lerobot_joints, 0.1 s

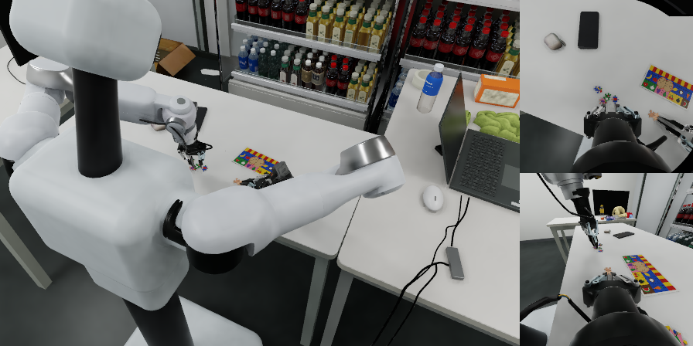R joints 26 54 -114 88 77 24 -13, 471 5 9, 21 84 -49, 97 -24 0, 10. L joints -17 -44 71 -108 -156 1 -75, 455 174 27, 19 5 -98, 37 -93 3, 25. Camera -308 -466 978, 62 32 -71, 46 -89 0
{"right_j1.pos": 25.9, "right_j2.pos": 54.2, "right_j3.pos": -113.6, "right_j4.pos": 87.6, "right_j5.pos": 76.9, "right_j6.pos": 23.7, "right_j7.pos": -13.4, "right_grip.pos": 11, "left_j1.pos": -17.5, "left_j2.pos": -43.9, "left_j3.pos": 71.2, "left_j4.pos": -107.9, "left_j5.pos": -155.8, "left_j6.pos": 0.7, "left_j7.pos": -74.9, "left_grip.pos": 28}

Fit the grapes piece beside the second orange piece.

{"right_j1.pos": 25.9, "right_j2.pos": 54.2, "right_j3.pos": -113.6, "right_j4.pos": 87.6, "right_j5.pos": 76.9, "right_j6.pos": 23.7, "right_j7.pos": -13.4, "right_grip.pos": 11, "left_j1.pos": -17.4, "left_j2.pos": -43.4, "left_j3.pos": 71.9, "left_j4.pos": -109.4, "left_j5.pos": -153.6, "left_j6.pos": -3.4, "left_j7.pos": -76.1, "left_grip.pos": 28}
